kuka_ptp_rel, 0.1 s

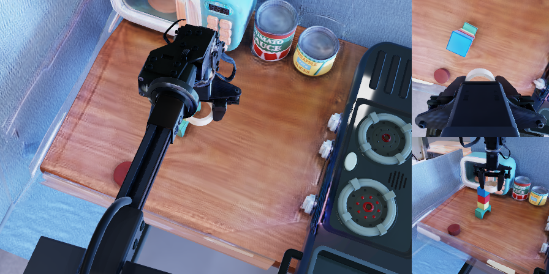R joints 6 10 4 -1 75 -11, 340 36 158, 1 -1 -100, 30 -95 1, 41. Camera 87 -78 781, 33 13 -94, 38 -92 0

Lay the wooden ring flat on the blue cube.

PTP_REL {A1 0.87, A2 1.05, A3 -2.56, A4 -0.08, A5 0.95, A6 0.04}
GRIP(0.0)
